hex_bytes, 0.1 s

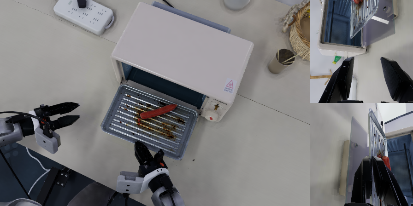R -42 731 139, -47 32 82, 17 -88 44, 4. L -201 724 224, 85 34 40, -17 90 -41, 40. Camera 822, 0 95 32, 100 0 0

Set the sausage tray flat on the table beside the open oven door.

8137EA7E3800800800FFF80080080080080080083F
